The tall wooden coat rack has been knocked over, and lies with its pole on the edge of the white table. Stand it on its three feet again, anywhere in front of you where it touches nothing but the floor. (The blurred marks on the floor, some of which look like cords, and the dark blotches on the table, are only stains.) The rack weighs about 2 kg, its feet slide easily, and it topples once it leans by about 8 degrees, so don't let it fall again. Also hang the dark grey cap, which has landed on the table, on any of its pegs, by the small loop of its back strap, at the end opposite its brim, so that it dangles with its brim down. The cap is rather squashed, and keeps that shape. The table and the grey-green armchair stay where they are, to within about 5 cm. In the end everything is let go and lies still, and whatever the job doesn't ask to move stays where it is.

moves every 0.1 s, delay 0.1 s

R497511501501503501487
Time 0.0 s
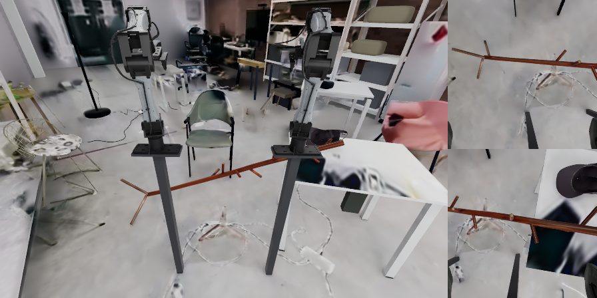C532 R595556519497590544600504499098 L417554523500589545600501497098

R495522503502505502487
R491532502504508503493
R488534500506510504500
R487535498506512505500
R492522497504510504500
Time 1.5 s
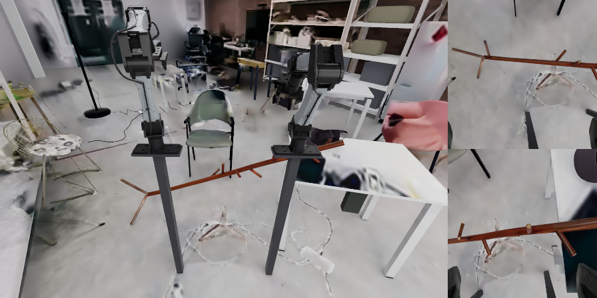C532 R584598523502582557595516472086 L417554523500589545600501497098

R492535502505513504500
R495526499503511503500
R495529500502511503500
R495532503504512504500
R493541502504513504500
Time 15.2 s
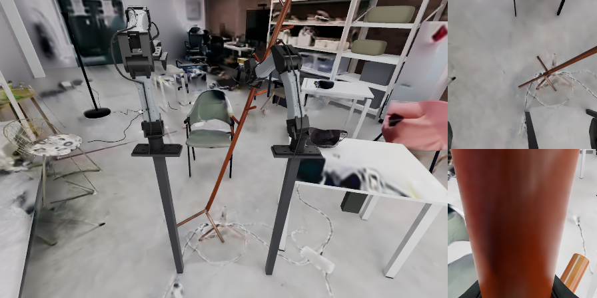C532 R553588594529531591591521464033 L417554523500589545600501497098

R493466538509484495490
R491465537509483495490
R491465534509483495490
R490465532509483496490
R489465529509483496490
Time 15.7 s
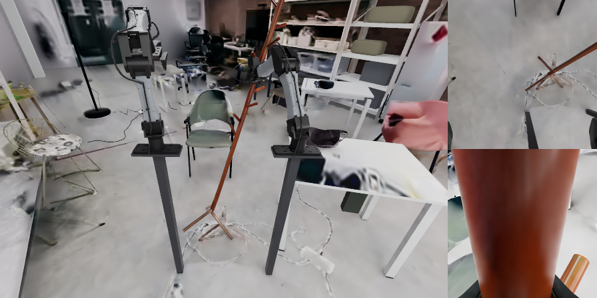C532 R552587605514530594596520479033 L417554523500589545600501497098

R487465527509483496490
R487466523509484496490
R488466520509486496490
R489467515509488497490
R489467514510489497490
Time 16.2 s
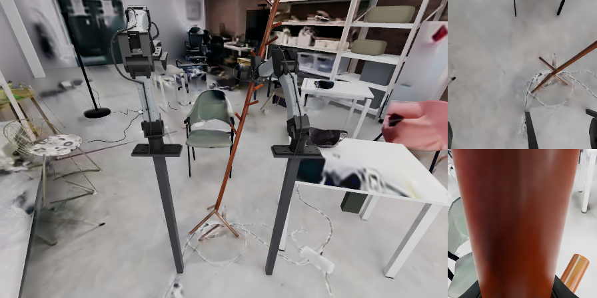C532 R550587611504529596598519490033 L417554523500589545600501497098

R489467515510489497490
R489467516510488497490
R489467517510487497490
R490467514509488497490
R491467511509490497490
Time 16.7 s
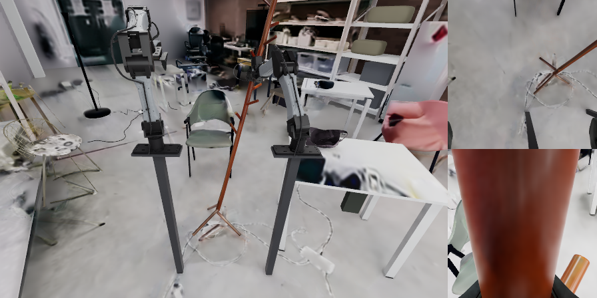C532 R549587615498529596598519496033 L417554523500589545600501497098

R491467508509491497490
R490467507510492498490
R490467507510492498490
R491468507510492498490
R492469506509493498490
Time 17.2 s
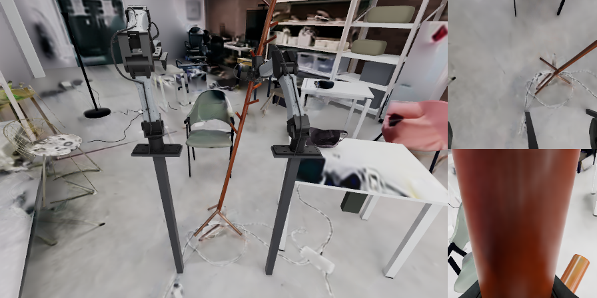C532 R548586615495528596598519500033 L417554523500589545600501497098

R495471505508495498490
R500474504507498499490
R504477503506501500490
R508482502504504501490
R508487501503505503490
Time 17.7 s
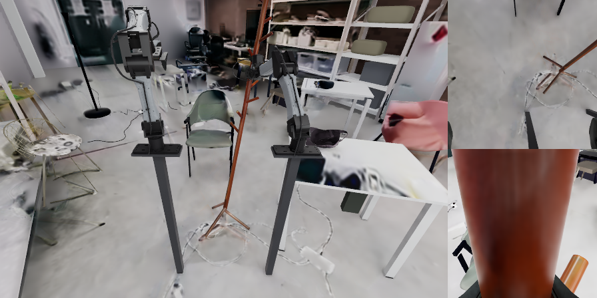C532 R545582617487524596599514510033 L417554523500589545600501497098

R508491500502505504490
R505493499501504505490
R502495499500503505490
R499495498500501505490
R497495498500500505490
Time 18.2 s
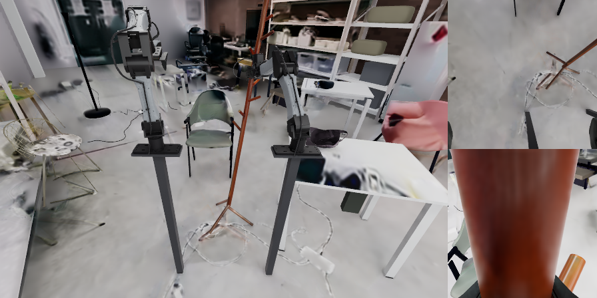C532 R548580617493522597599512505033 L417554523500589545600501497098

R495495498500499505490
R495496498500498505490
R495496498500498505490
R495496498500498505490
R495496498500498504490
R495496498500498504490
R495496498500498504490
R496496498500499504490
R497496499500499504490
R498496499500499504490
R498496499500499504490
R498497499500499503490
R498496499500499503490
R498496499500499503490
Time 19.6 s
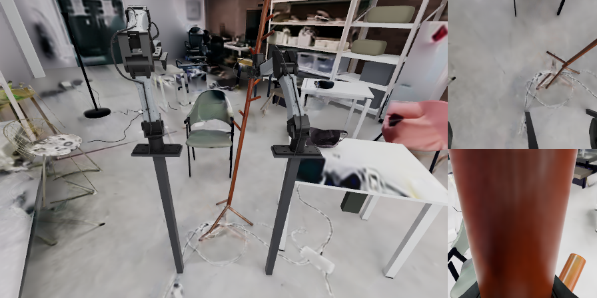C532 R548580617493523597599513504033 L417554523500589545600501497098

R498496499501499503490
R498496499501500503490
R499497499501500503490
R499497500
R500497500
R499497500
R500498500
R500497500
R500498500
R500498499
R494499491
R488500483502500501490
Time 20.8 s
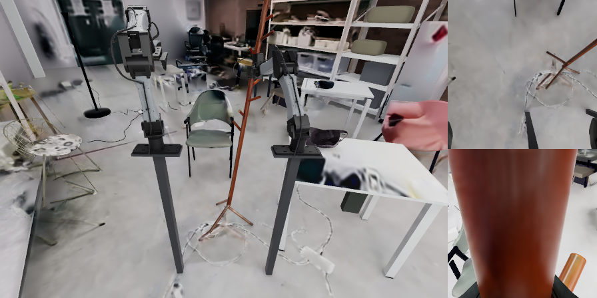C532 R548580617492523597599514505033 L417554523500589545600501497098

R481503472
R472506464502500498490
R468509463
R467513462501500497490
R470516462500501496490
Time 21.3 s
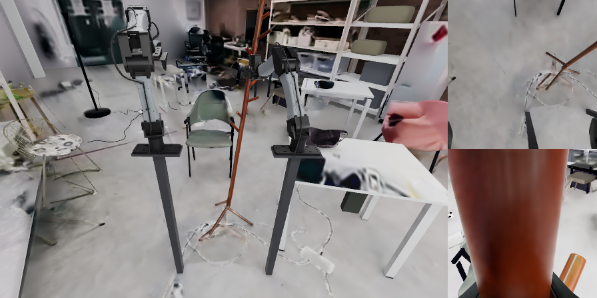C532 R540578607490518598599513508033 L417554523500589545600501497098

R478518465500503496490
R481518465499504495490
R483519465499505495490
R484519465499505495490
R483519464498505495490
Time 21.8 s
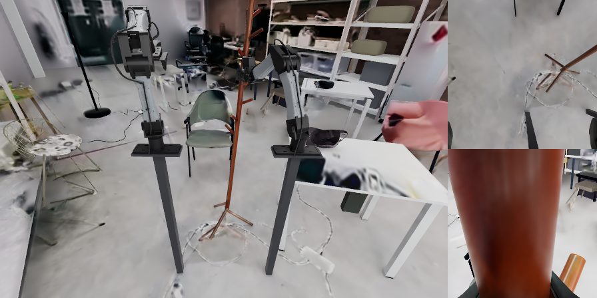C532 R528577593487513598599510512033 L417554523500589545600501497098

R482520463498505494490
R483520464498506494490
R483520463499506494490
R483521462499506494490
R484521464499506493490
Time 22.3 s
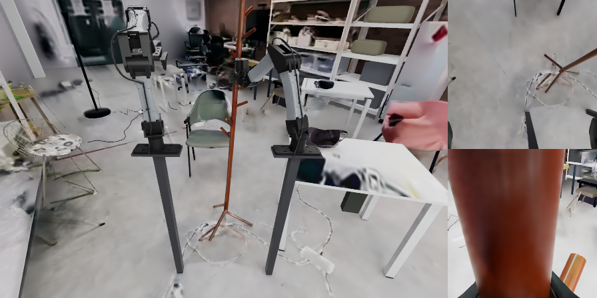C532 R518577579487510599599507513033 L417554523500589545600501497098

R485522466499505493490
R488523469498505493490
R491523472498505493490
R493523476498505493490
R495523480498505493490
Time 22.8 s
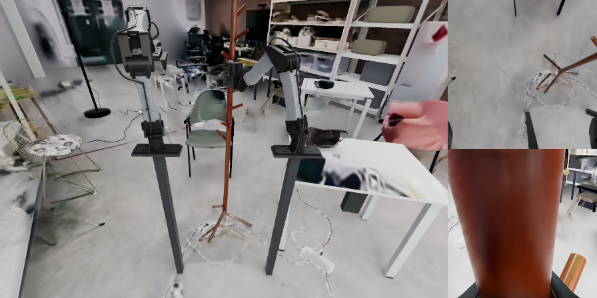C532 R509577567487507599599504513033 L417554523500589545600501497098

R497523483498505493490
R499523485497505493490
R500523486497505493490
R501523487497505493490
R501523487497505493490
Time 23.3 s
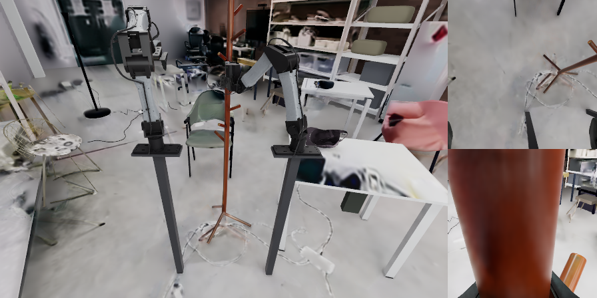C532 R506577563487506599599503513033 L417554523500589545600501497098

R501523487497505493490
R502523488497504493490
R504523490497504493490
R505522493497504493490
R506522494497505493490
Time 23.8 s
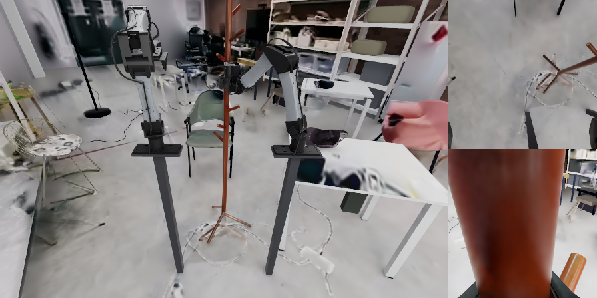C532 R504577560487505599599503513033 L417554523500589545600501497098

R506522494497505493490
R506522494497505493490
R506522496497504493490
R507521499497504494490
R508521501497504494490
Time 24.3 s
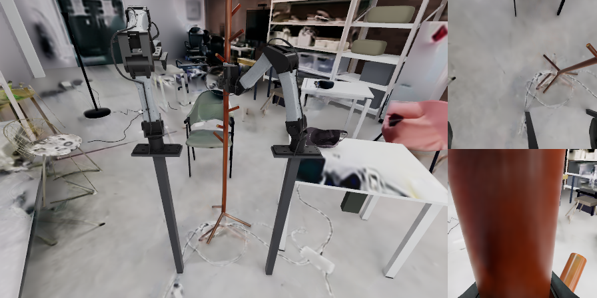C532 R504577558488504599599503512033 L417554523500589545600501497098

R507520502497503494490
R505520502496502494490
R503520502496501494490
R501519501496500494490
R501519501496500494490
R500519500496500494490
R500518500496500495490
R500518500497500495490
R500517500497500495490
R500517500497500495490
R500517500497500495490
R500516500497500495490
R500516500497500495490
R501515500497500495490
R501515500497500496490
R501515501497500496490
R501514501497500496490
R501514501497500496490
R501514501497500496490
R502514501497501496490
R501514501497500496490
R501514501497500496490
R502514501497500496490
R502514501497501496490
R499507499497501496540
R498501497497500496540
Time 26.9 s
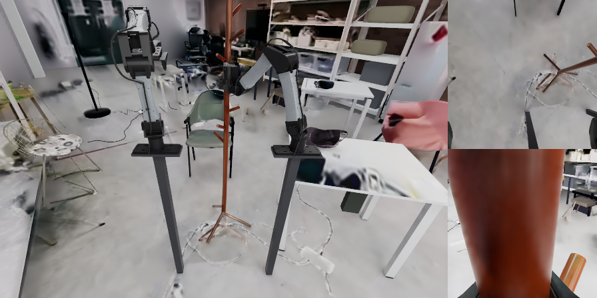C532 R505577558490505599599503510040 L417554523500589545600501497098

R495498494498500496540
R490489493502499496514
R492486483503499496509
R494485474502498495500
R495483462503498496500
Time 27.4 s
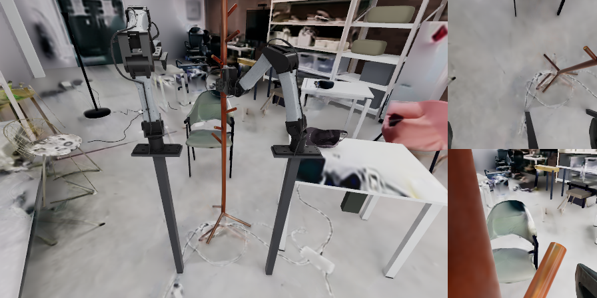C532 R505583553493510599600501506084 L417554523500589545600501497098

R497473457504498498500
R499471455504498499500
R499474469504499499500
R512479479503502501486
R525485484502506502486
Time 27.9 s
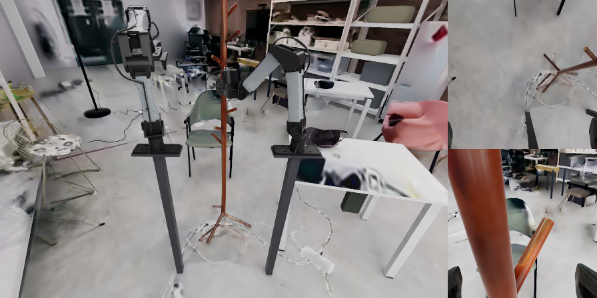C532 R507581540493509599600503506081 L417554523500589545600501497098

R532486484502507504492
R534484491503508506500
R536486498503509507500
R538489504502510508500
R527487505502507506500
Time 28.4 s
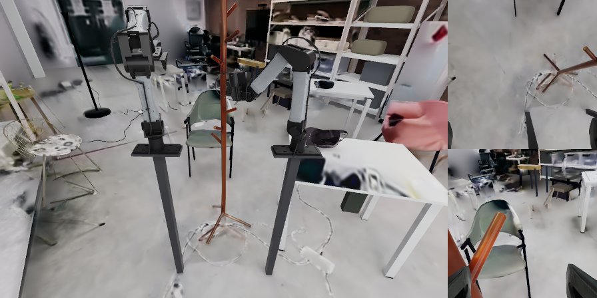C532 R521582535506509599599512493071 L417554523500589545600501497098

R527486505502506506500
R530488505502507506500
R538490507501509506500
R525489505501506504500
R525490505502505505500
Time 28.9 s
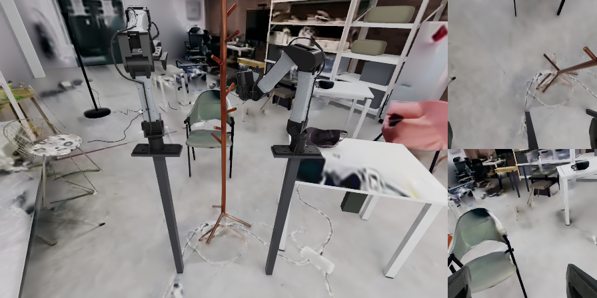C532 R538583538521510597594524477071 L417554523500589545600501497098

R529492506502505506500
R537494508501507506500
R523491507501504504500
R520493507501503504500
R524497508501503505500
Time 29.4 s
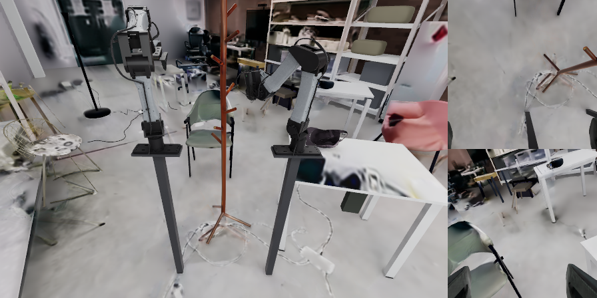C532 R551584539533511594588533465071 L417554523500589545600501497098

R532500509501504506500
R520497508501501504500
R518498509501500504485
R521499511502501504485
R529502512502503505492
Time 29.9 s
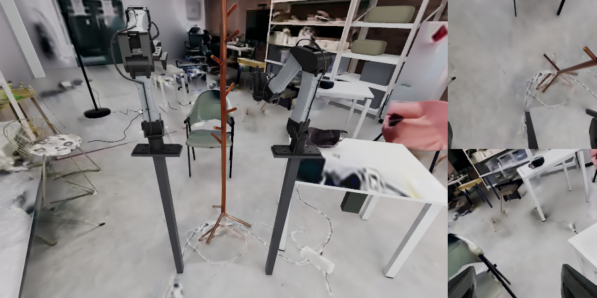C532 R565588541543514589579542456060 L417554523500589545600501497098

R517500510
R516505511500499502500
R520508513500500503500
R528514515499502503500
R516511513
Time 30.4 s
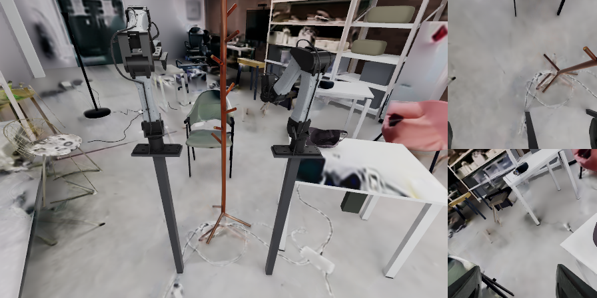C532 R581592543553515584567553448056 L417554523500589545600501497098

R515511513499498501500
R519513515499499501500
R527518516499501502500
R516513514
R515513514498498500500
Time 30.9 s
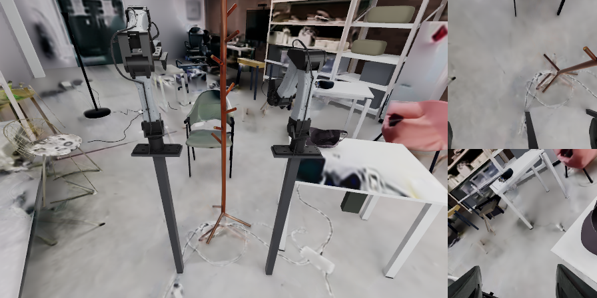C532 R592599545559517579559559444056 L417554523500589545600501497098

R518514516499498501500
R526520517499500502500
R516513515
R515512517499497500500
R518512520501498501500
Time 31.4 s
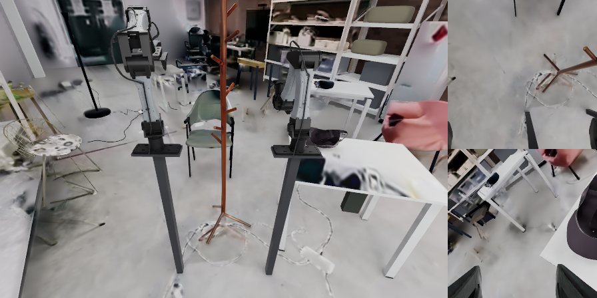C532 R604607547564519575549564441056 L417554523500589545600501497098

R525518521500500501500
R516509522
R516506525502497500500
R519508526504498501500
R526515526503499501500
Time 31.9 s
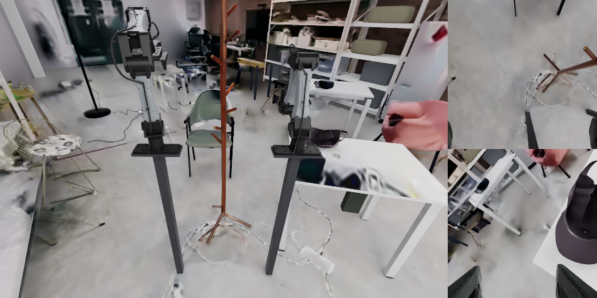C532 R615616548569522569540569439056 L417554523500589545600501497098

R517510523
R517509524501497500500
R521509526503498500500
R528514527503500501500
R519510523
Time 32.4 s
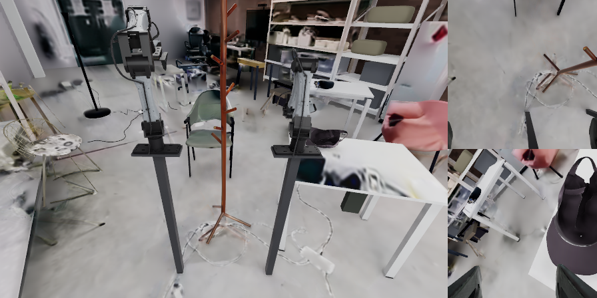C532 R626626551573524564530573439056 L417554523500589545600501497098

R519509524502497500500
R523511525502498500500
R530516526503499501500
R521510523
R520510523501498500500
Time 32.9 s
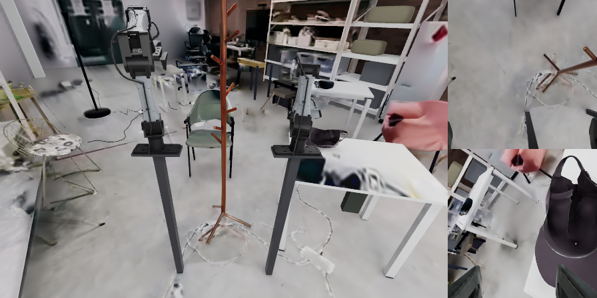C532 R638634554576526559520577440056 L417554523500589545600501497098

R524512525502498500500
R531517526502499501500
R523514520
R522513521500498500500
R525514524501499500500
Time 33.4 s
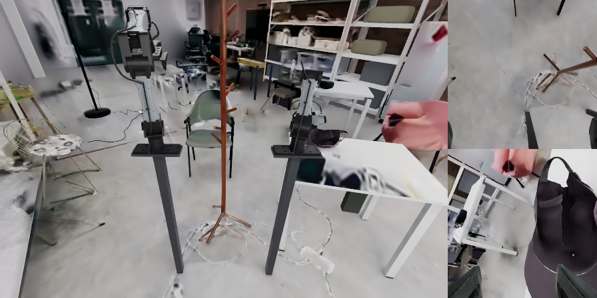C532 R647641556579528555512581442056 L417554523500589545600501497098

R528517526501499500500
R523513520500498500500
R520510519500497499500
R517507521500497499500
R517507521499496499500
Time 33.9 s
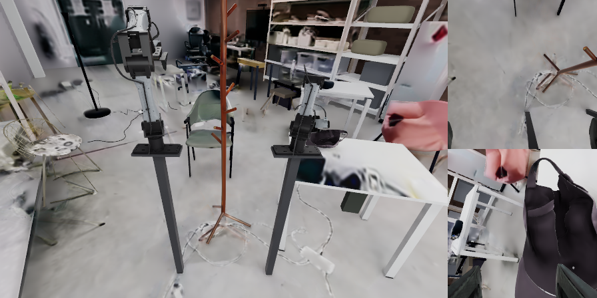C532 R657649560581530551503584446056 L417554523500589545600501497098

R515506519499496498500
R512503518499496498500
R510503517498495498500
R508502517498495497500
R509501517498495497500
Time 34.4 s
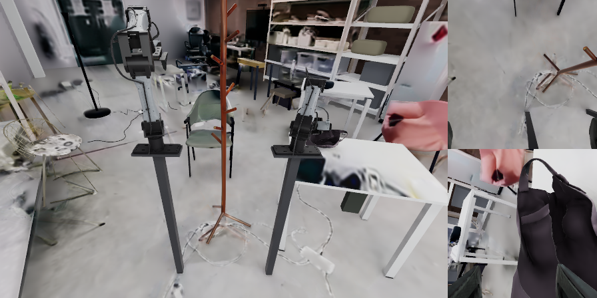C532 R662652561582531549499585448056 L417554523500589545600501497098

R509502517497495497500
R509501517497495497500
R507499516497494496500
R504498515497494496500
R502498515496494496500
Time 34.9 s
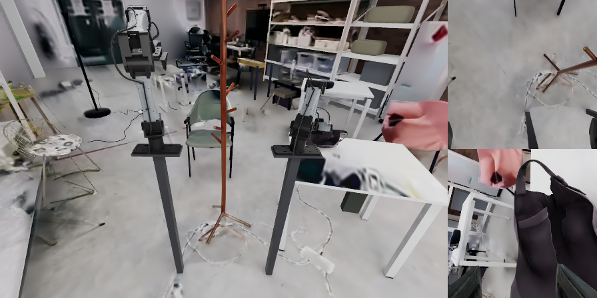C532 R664654561582532548497585448056 L417554523500589545600501497098

R502496515496494496500
R502496515496493496500
R502496515497493496500
R501497513496494496500
R501499507495496496500
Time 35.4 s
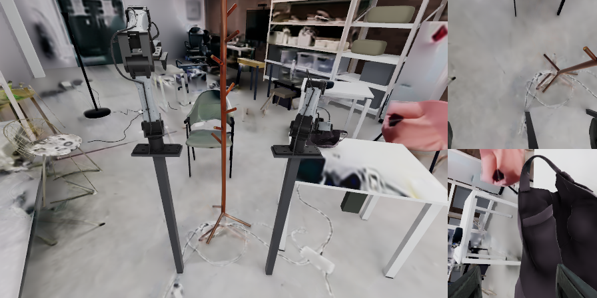C532 R664653565581530550500586449056 L417554523500589545600501497098

R500500503496497497500
R500501501497498498500
hold
hold
hold
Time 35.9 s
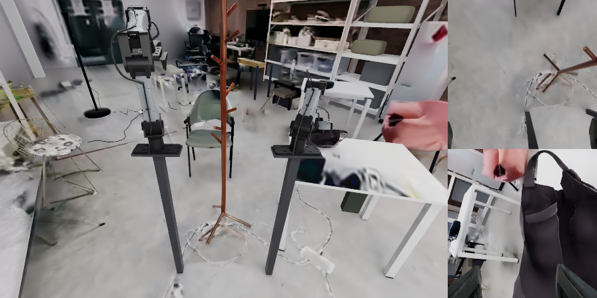C532 R664654565580531552503584445056 L417554523500589545600501497098

hold
R507507510499499503494
R514515521498498505494
R518520528498497507488
R518521529498496508488
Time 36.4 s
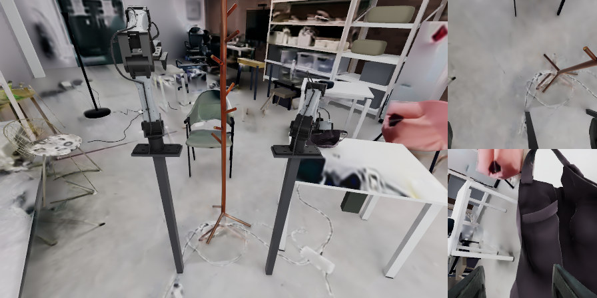C532 R668658571578536551501581442046 L417554523500589545600501497098

R517520529499496508488
R517518529500497507493
R516515525502498505500
R516513520502499503500
R516512515502500502500
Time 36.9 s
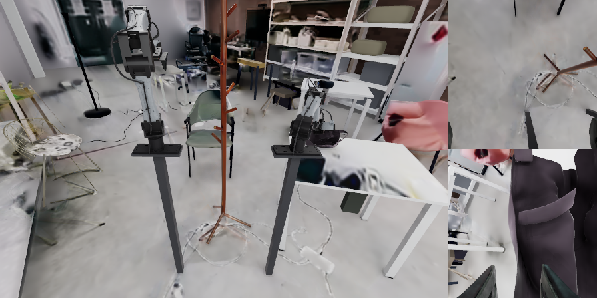C532 R676666581573543552498579438034 L417554523500589545600501497098

R516511513
R513509510
R510508508
R506508502
R503507498
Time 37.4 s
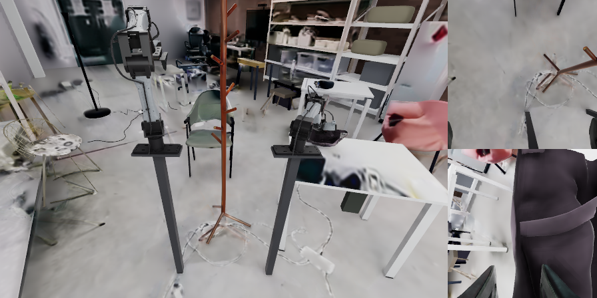C532 R681669587573542554498580440034 L417554523500589545600501497098

R502507496
R502507495
R502507495500501502494
R501507495499501502494
R501506496500501502488
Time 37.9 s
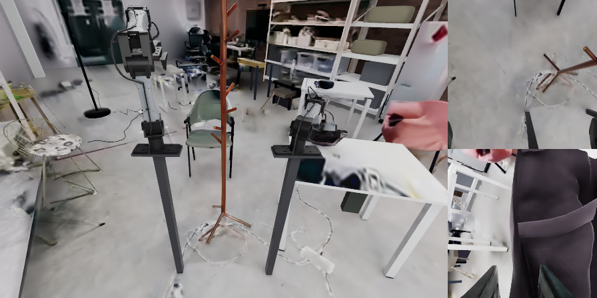C532 R682669587572543554498580440030 L417554523500589545600501497098

R500504497500501501488
R500503498500501501488
R500504497499501501490
R500505496499501500492
R499506495498501500494
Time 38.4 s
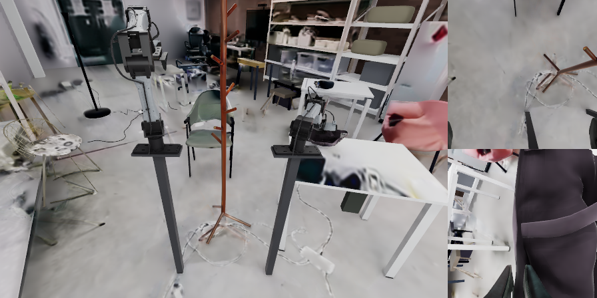C532 R682668587572542555497581442008 L417554523500589545600501497098

R499507494498501500495
R499507494498501500495
R499507494498501500495
R499507495
R499507495
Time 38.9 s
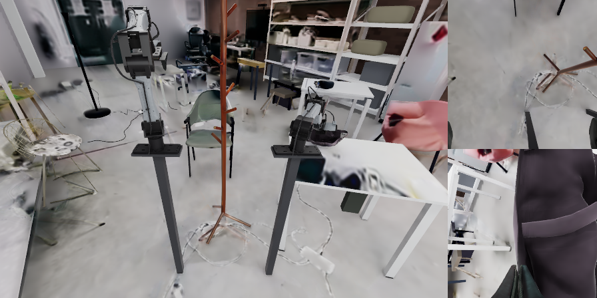C532 R682668587572542555497581442003 L417554523500589545600501497098

R500506495
R499500495497501500504
R499494495
R499481495
R499469497
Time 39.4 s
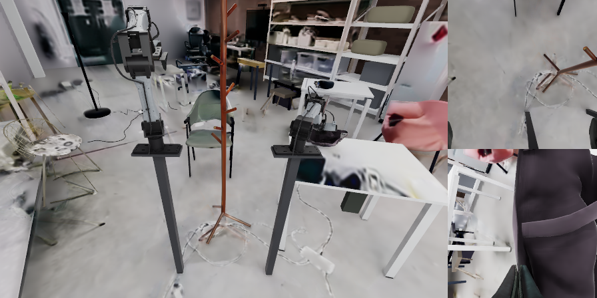C532 R681668586573543554496581441003 L417554523500589545600501497098

R495457496
R491445498
R487434501504498498500
R486420508508497497500
R494420519511497495500
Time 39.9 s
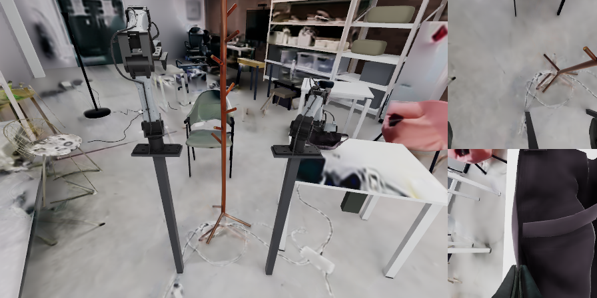C532 R676668574571553546490572431003 L417554523500589545600501497098

R501422530514497494500
R504430534515496493500
R502439532513496494500
R501442531513496495500
R502440532513496495500
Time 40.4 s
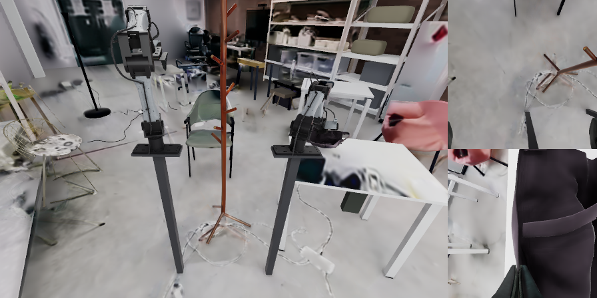C532 R675663572572553545490572431003 L417554523500589545600501497098

R502443531512496495500
R502451527511497496500
R502467519508498497500
R502483510505499499500
R501495503
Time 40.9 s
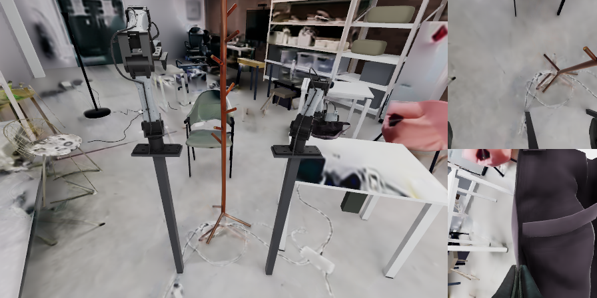C532 R676649580573544552496579439003 L417554523500589545600501497098

hold
hold
hold
hold
R494493497500497498490
R486486494501493497498
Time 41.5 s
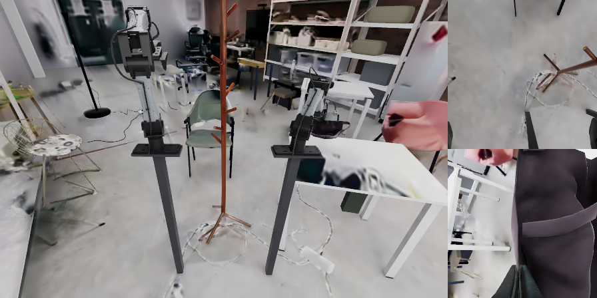C532 R676648580573543553496580440003 L417554523500589545600501497098

R470475486500487494498
R457471480498482492498
R449471478496479491498
R445473479495477490498
R444474479495476490498
